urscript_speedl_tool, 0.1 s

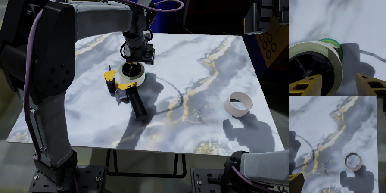R 292 244 347, 2 88 48, 100 1 -5, 94. L -13 468 473, 12 94 30, 98 -7 -17, 41. Camera 565, -1 83 56, 100 1 0

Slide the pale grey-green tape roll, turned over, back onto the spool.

speedl(in_tool([0.000, 0.000, 0.000, 0.00, 0.00, 0.00]), a=5) # right
rq_move(0) # right
speedl(in_tool([0.064, 0.017, -0.164, 0.00, 0.05, 0.00]), a=5) # left
rq_move(93) # left
